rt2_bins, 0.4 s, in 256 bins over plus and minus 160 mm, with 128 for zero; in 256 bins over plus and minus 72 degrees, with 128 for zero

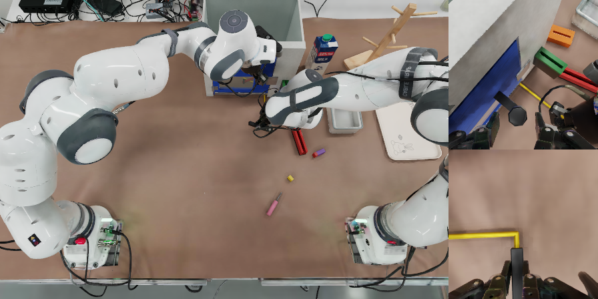R 400 -112 41, -1 39 -92, -100 1 2, 16. L 509 -90 217, 21 -27 -94, -79 -61 0, 45. Camera -89 21 1043, 35 1 -94, 0 -100 -1

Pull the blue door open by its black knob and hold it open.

0 128 128 128 128 128 128 254 129 128 126 128 128 128 120
